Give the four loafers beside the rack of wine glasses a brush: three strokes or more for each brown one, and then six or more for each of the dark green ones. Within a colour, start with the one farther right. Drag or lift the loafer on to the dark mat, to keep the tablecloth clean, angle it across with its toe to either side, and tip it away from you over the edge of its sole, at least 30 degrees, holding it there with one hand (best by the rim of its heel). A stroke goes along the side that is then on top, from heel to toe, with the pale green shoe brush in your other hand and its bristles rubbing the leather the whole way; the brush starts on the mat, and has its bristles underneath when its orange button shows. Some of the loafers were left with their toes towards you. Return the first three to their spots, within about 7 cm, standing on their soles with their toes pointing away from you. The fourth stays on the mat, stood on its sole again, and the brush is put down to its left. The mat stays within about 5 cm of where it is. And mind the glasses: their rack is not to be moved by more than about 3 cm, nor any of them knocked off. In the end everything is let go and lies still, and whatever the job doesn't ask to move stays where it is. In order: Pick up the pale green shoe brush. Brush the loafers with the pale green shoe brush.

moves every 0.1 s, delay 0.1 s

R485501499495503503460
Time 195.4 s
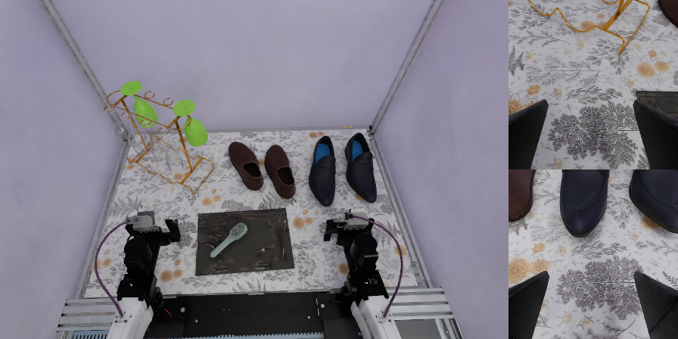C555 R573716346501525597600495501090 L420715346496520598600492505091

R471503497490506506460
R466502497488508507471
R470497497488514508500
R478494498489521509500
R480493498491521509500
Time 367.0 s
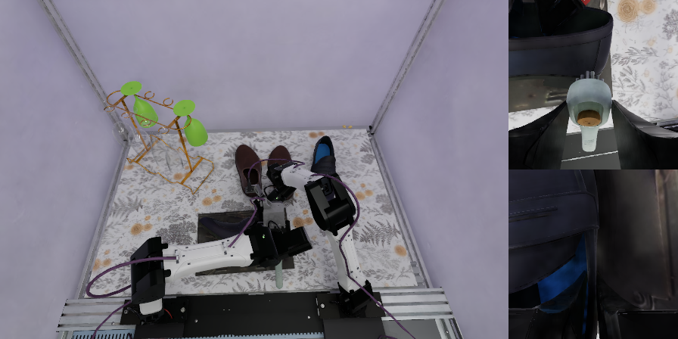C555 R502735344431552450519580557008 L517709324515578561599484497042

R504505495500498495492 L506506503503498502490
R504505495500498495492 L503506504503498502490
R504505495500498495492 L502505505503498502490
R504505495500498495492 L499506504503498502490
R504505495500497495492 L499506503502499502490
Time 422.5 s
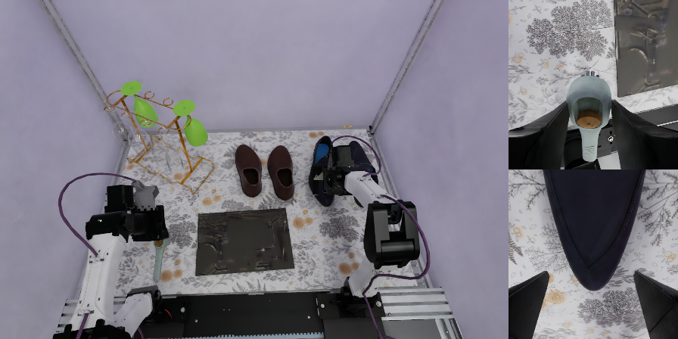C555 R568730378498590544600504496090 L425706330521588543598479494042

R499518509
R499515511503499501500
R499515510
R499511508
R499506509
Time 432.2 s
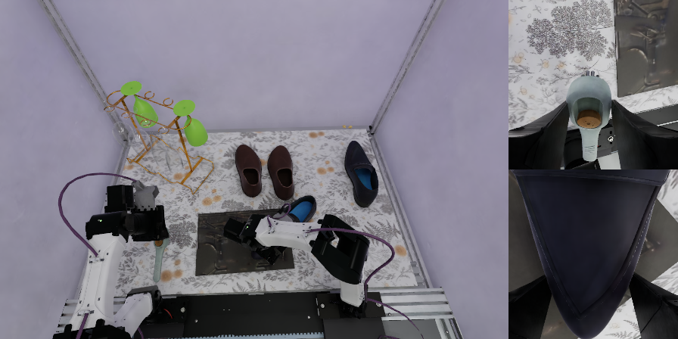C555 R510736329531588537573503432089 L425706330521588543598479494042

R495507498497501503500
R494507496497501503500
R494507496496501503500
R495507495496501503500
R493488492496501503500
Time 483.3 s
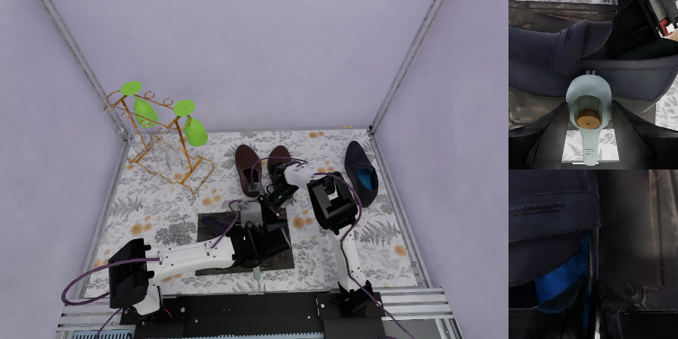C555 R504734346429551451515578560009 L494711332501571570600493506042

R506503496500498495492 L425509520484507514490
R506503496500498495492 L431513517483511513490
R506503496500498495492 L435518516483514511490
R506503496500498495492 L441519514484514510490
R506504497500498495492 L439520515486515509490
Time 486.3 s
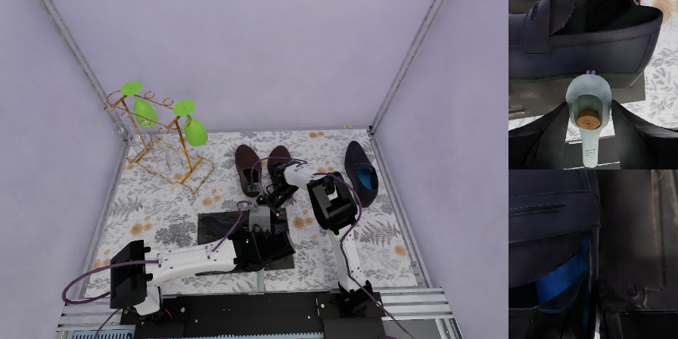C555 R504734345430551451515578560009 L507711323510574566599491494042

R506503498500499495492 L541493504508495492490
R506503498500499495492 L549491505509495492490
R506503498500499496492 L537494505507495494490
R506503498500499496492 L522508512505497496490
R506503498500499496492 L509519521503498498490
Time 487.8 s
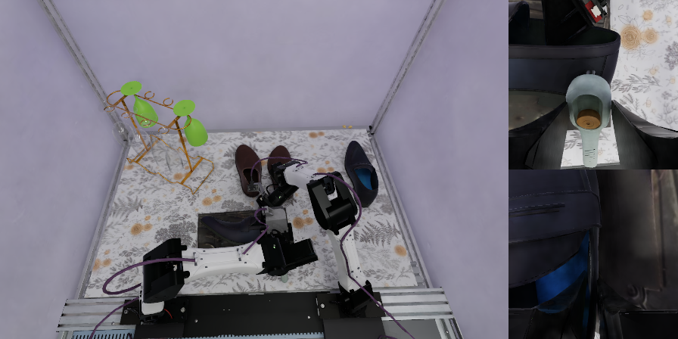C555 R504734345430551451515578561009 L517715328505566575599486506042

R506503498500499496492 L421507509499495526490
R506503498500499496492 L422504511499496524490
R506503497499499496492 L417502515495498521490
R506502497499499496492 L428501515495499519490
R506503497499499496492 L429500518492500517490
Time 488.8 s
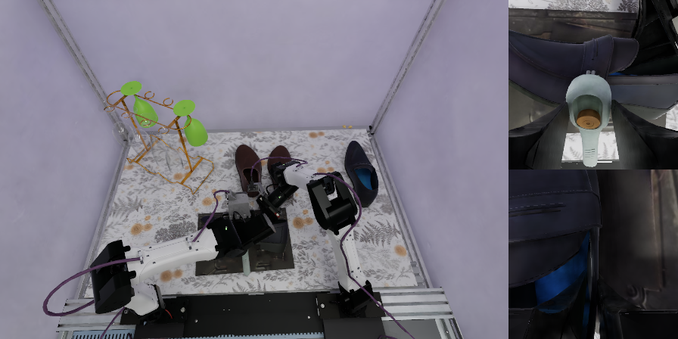C555 R504734345430552451515578561009 L485709336502575566600492506042

R506502497499499496492 L435518516482514511490
R505503498500499496492 L440520513484514510490
R505503498500499496492 L439520515486515510490
R505503498500499496492 L439523515487516510490
R506503499500499496492 L447523513487517507490
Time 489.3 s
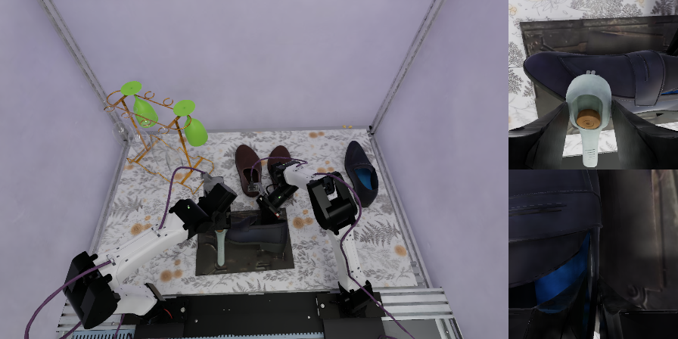C555 R504734345430551451515578560009 L469708343508584554600491499042

R506503499500499496492 L459522507490515506490
R506503499501499496492 L472499494493513506490
R506504499501499496492 L482477482495511506490
R506504499501499497492 L489476481496508504490
R505503499500499497492 L494479487498506501490
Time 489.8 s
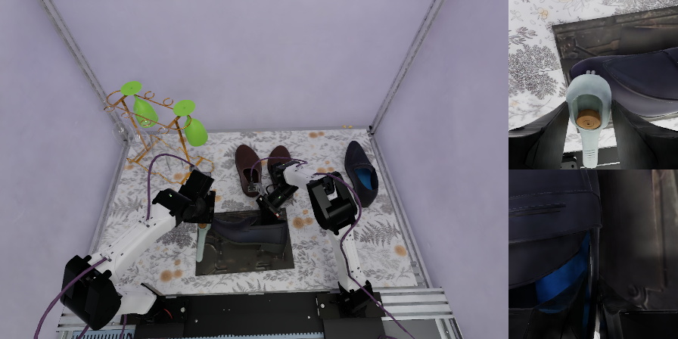C555 R504734345430552451515578560009 L456707345507589544599497490042

R505502499500499497492 L497488492500505499490
R505503499 L499495494499504499490
R505503499 L501494497500504498490
R505503499 L502494498501503497490
R505502499 L503493499502503497490
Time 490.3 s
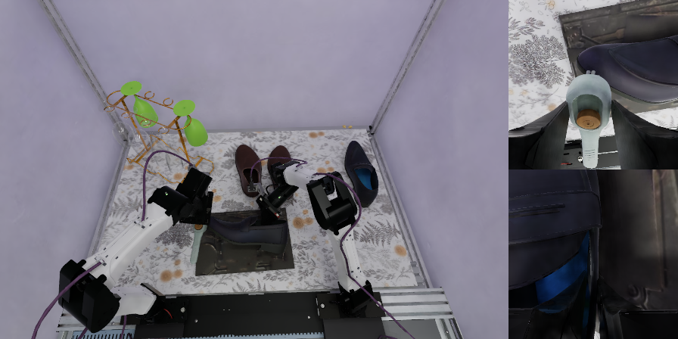C555 R504734345430552451515578560009 L455706343506590543599499488042

R505503499 L503494500502502496490
R505503499 L503496500501502497490
R505503499 L503499501
R505503499 L503501501
R505502499 L503501501
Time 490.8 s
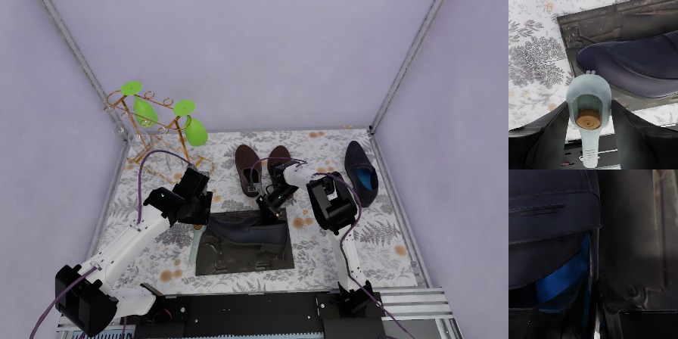C555 R504734345430552451515578561009 L455704342510589544599496486042

R505503499 L502501502
R505503499 L501501502
R505502499 L501501502
R505502499 L501501502
R505502499 L501501502
R505503499
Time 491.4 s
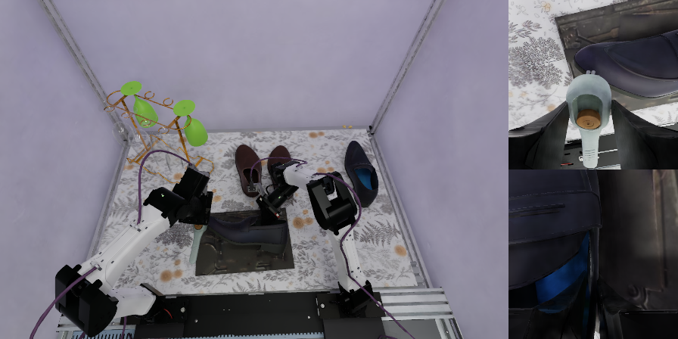C555 R504734345430552451515578561009 L456704343510589544599496486042

R505503499
R505503499
R505503500
R505502499
R505503499
R505503500
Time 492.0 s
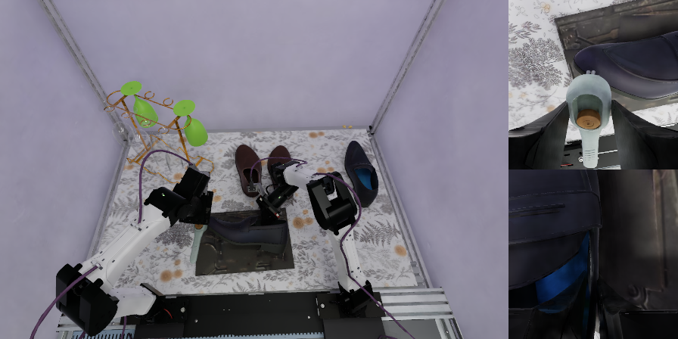C555 R504734345430552451515578561009 L456704343510589544599496486042

R505503499
R505503500 L513499492501499499490
R505503499 L526499485503498498490
R505503500 L536498479505497498490
R505503500 L530498482504497498490
R505502500 L526499484505493498490
R505503500 L526500486506491497490
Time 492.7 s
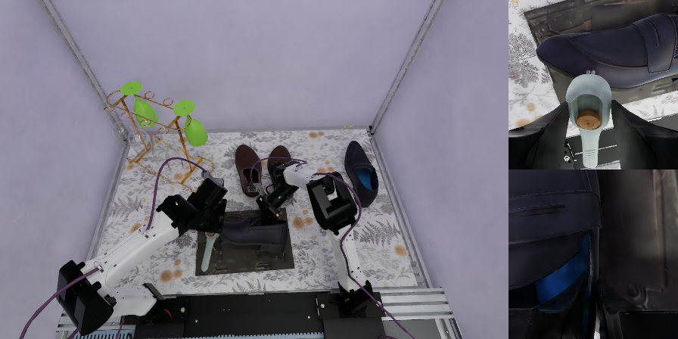C555 R504734345430552451515578561009 L467704336514588545598494482042

R505503500 L532500483507491497490
R505503500 L527501485506493498490
R505503500 L526504488506492498490
R505503500 L527505490507491498490
R505503500 L533505488509491497490
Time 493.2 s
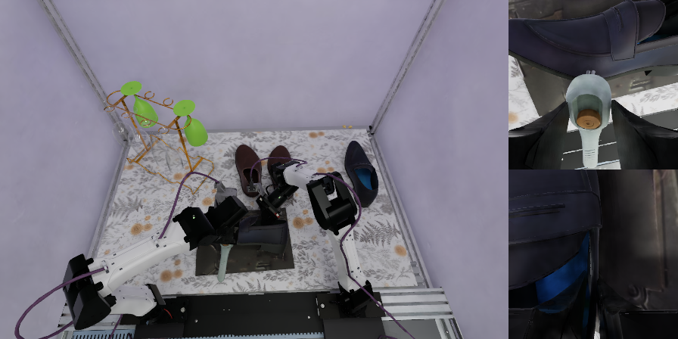C555 R504734345430552451515578561009 L480705329513585550599493486042

R505503500 L529503490508492497490
R505503500 L530504494508492496490
R505503500 L531504498509491495490
R505503500 L537506498510491495490
R505503500 L530505498509492496490
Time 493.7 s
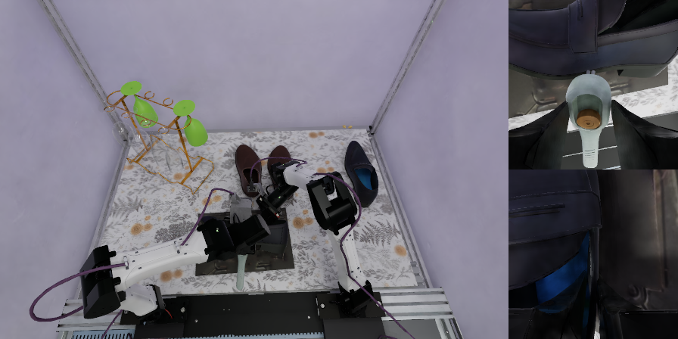C555 R504734345430552451515578561009 L493710324514582556599491488042

R505503500 L532501501510492496490
R505503500 L534496507511491495490
R505503500 L541494509512491495490
R505503500 L531495508510493496490
R505503500 L531496505510494497490
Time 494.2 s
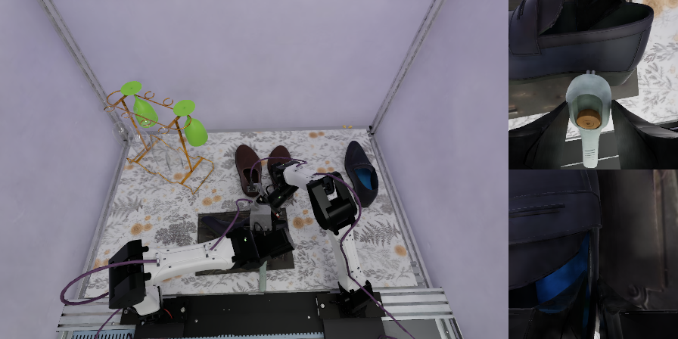C555 R504734345430552451515578561009 L508711323515577562599488492042

R505503500 L530494506511493497490
R505503500 L539492506513492496490
R505503500 L527494506511493498490
R505503500 L513508513508495500490
R505503500 L501519523506495501490
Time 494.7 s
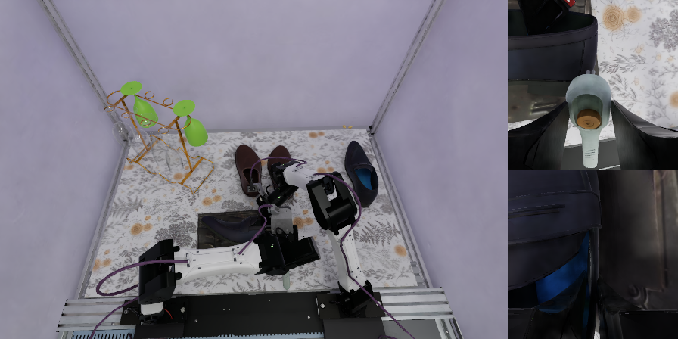C555 R504734345430552451515578561009 L524712323517571569598483494042

R505503500 L499525531505496501490
R505503500 L480524527506494508490
R505503500 L462518517506493514490
R505503500 L455508508506493517490
R505503500 L441507506506491521490
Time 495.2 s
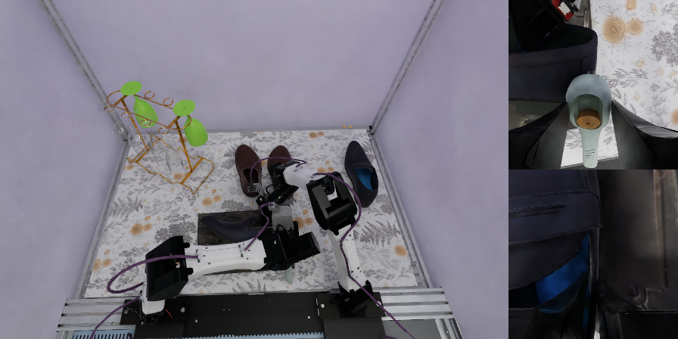C555 R504734345430552451515578561009 L524717329515569571598481498042

R505503500 L427507505506490525490
R505503500 L428507505506491526490
R505503500 L418507505506490530490
R505503500 L422509508506491531490
R505503500 L423510508506493532490
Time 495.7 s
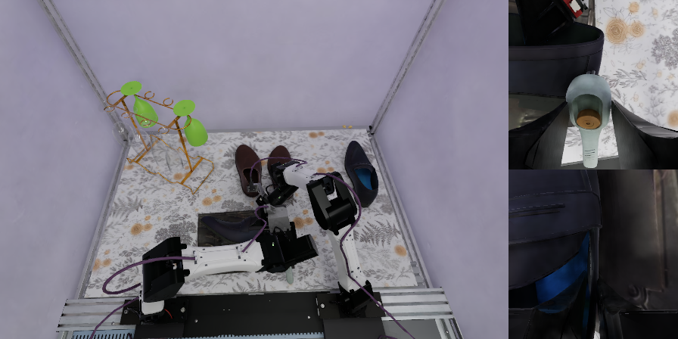C555 R504734345430552451515578561009 L522716328513569572597478503042

R505503500 L426510509505494532490
R505503500 L418509511505494531490
R505502500 L422509511505495530490
R505503500 L425508511505495529490
R505502500 L419507513504495530490
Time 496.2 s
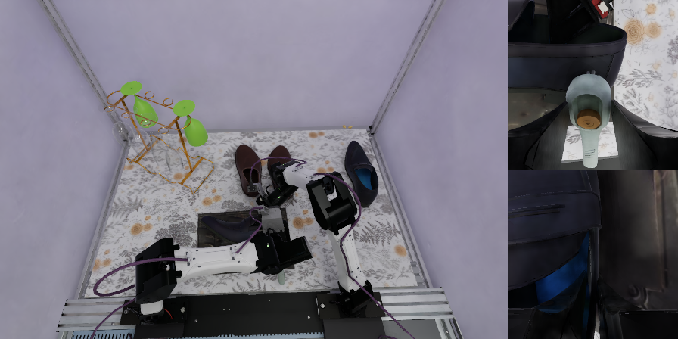C555 R504734345430552451515578561009 L514715327507569572599485504042

R505503500 L428507513504495527490
R505502500 L419504514503495528490
R505503500 L428505514503495526490
R505503500 L422502518499498524490
R505502500 L429503516499498523490
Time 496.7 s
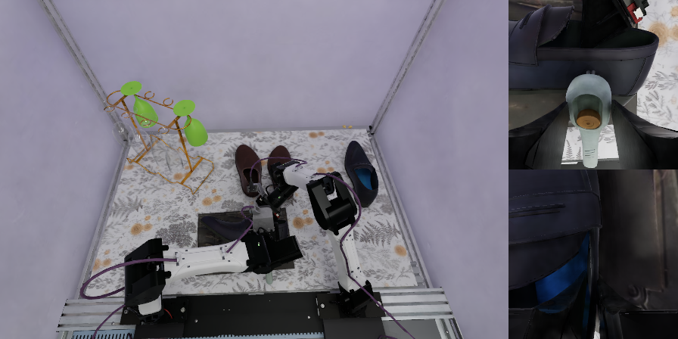C555 R504734345430552451515578561009 L506715328503569572599490505042

R505502500 L421501520496499522490
R505502500 L430504518498498522490
R505502499 L426505518496499522490
R505502499 L421506521493501521490
R505502499 L427509517494501521490
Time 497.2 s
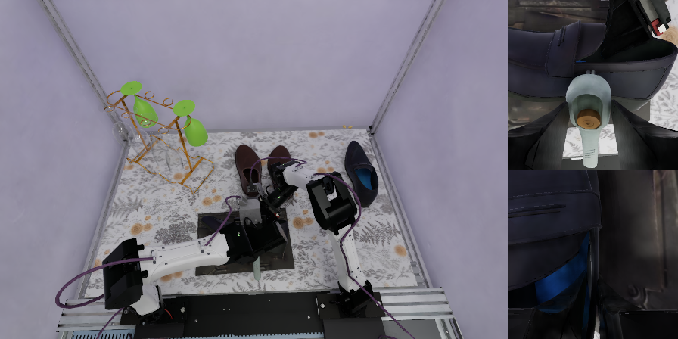C555 R504734345430552451515578561009 L498711331507574567599489502042

R505502499 L420510520492502521490
R505502499 L425514516490504521490
R505502500 L426516514487508518490
R505502500 L420518516486510517490
R505502499 L432520511489508518490
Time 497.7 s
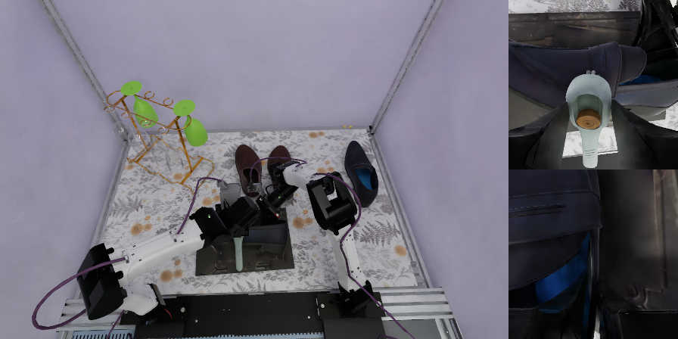C555 R504734345430552451515578561009 L481708340512581558599486499042

R505502500 L439522507490508518490
R505503500 L442526505489511517490
R505502500 L442526503486514512490
R505502500 L439525504486513510490
R505503500 L447525497487512511490
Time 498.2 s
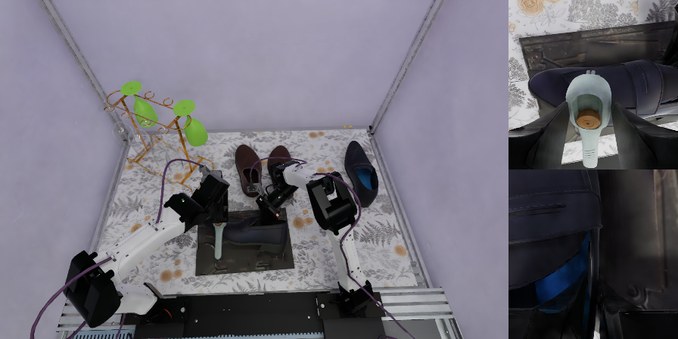C555 R504734345431552450515578561009 L465708350514583553599487494042

R505503500 L462505480488511512490
R505503500 L474483468490510511490
R505503500 L482481468491507509490
R505503500 L487484475494505506490
R505503500 L491492482496503503490
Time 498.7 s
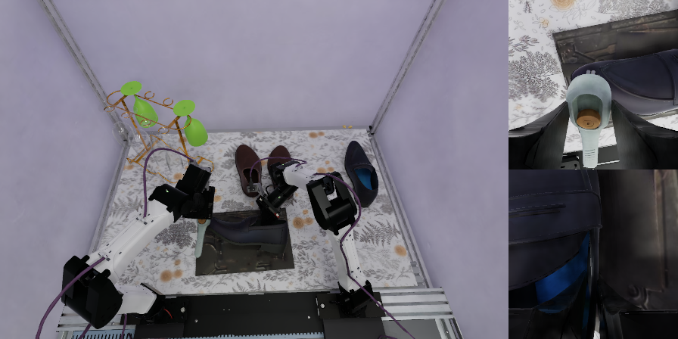C555 R504734345431552450515578561009 L457704347511588546599494488042

R505503500 L493498485496503503490
R505502500 L495498488498503502490
R504503500 L497497491499502501490
R504503500 L498497493
R505502500 L499497495
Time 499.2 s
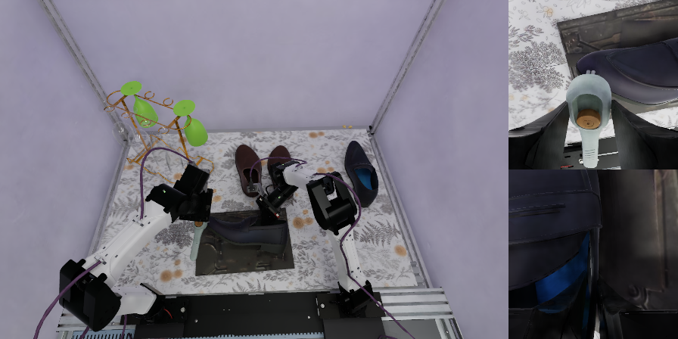C555 R504734345431552450515578561009 L455704345509590543599496487042

R505503500 L499499497
R505502500 L500501498
R504502500 L500502500
R504502500 L501502500
R505502500
R505502500
R504502500
R504503500
R505503500
R504502500
R504502500
R504489498507501495492 L495497493494496501490
R504475496515502492492 L491492487488493503490
R508467495520506490492 L487495480483489504490
